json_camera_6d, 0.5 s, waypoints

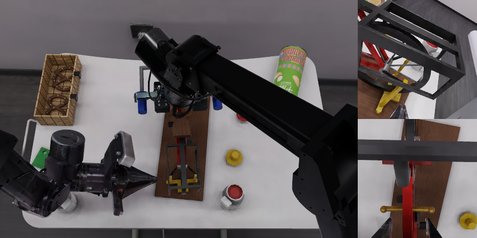R 2 -32 796, -2 18 98, 100 -5 3, 32. L -57 126 784, 94 8 33, 20 64 -74, 0. Camera 866, 0 -42 -91
{"right": {"position": [0.002, -0.032, 0.796], "rotation": [-0.055, -0.983, 0.175, 0.998, -0.050, 0.033], "gripper": 0.032}, "left": {"position": [-0.057, 0.126, 0.784], "rotation": [0.275, -0.763, -0.585, 0.205, 0.641, -0.739], "gripper": 0.000}}

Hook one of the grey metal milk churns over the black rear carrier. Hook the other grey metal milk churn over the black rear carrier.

{"right": {"position": [0.004, -0.039, 0.757], "rotation": [-0.058, -0.982, 0.178, 0.998, -0.054, 0.030], "gripper": 0.033}, "left": {"position": [-0.084, 0.120, 0.765], "rotation": [0.431, -0.612, -0.663, 0.059, 0.753, -0.656], "gripper": 0.030}}
